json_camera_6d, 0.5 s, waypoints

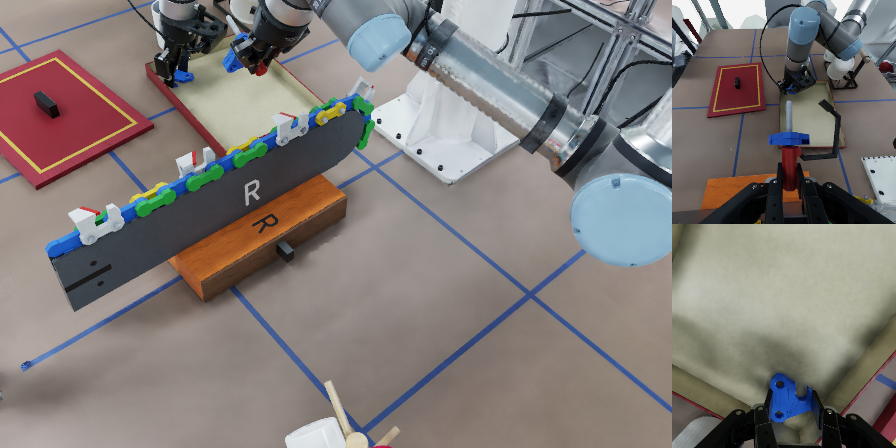R -357 -331 1445, -22 59 78, -39 68 -62, 53. L -127 -262 1052, -36 26 90, 79 -42 44, 20. Camera 904, 7 -66 -75
{"right": {"position": [-0.357, -0.331, 1.445], "rotation": [0.896, 0.438, -0.079, -0.387, 0.678, -0.625], "gripper": 0.053}, "left": {"position": [-0.127, -0.262, 1.052], "rotation": [-0.494, -0.868, 0.051, 0.790, -0.424, 0.442], "gripper": 0.020}}

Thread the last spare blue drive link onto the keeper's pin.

{"right": {"position": [-0.351, -0.348, 1.423], "rotation": [0.896, 0.438, -0.076, -0.385, 0.679, -0.625], "gripper": 0.013}, "left": {"position": [-0.127, -0.262, 1.052], "rotation": [-0.493, -0.869, 0.050, 0.791, -0.423, 0.443], "gripper": 0.000}}
